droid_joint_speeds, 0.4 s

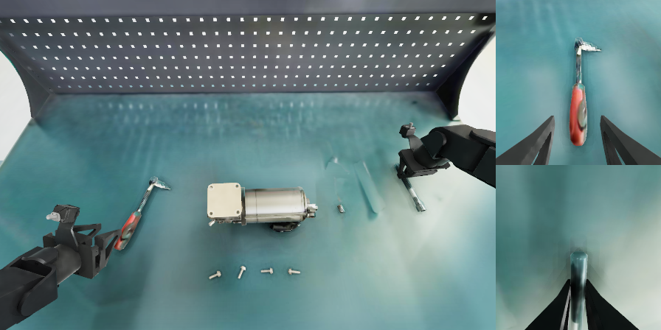R joints -34 53 59 -71 -68 -6 64, 512 -424 14, 0 0 -100, 13 -99 0, 15. L joints 13 -78 -84 122 71 38 14, 338 337 87, 69 -18 -70, -25 -97 0, 48. Torso joints 12. Base. Camera 217 26 578, 51 0 -86, -1 -100 0

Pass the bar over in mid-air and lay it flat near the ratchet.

[0.00, 0.01, 0.00, -0.02, 0.00, -0.02, 0.02, 1.00, 0.00, 0.00, 0.00, 0.02, -0.01, 0.06, -0.04, 0.53, 0.000, 0.000, 0.000, 0.000]
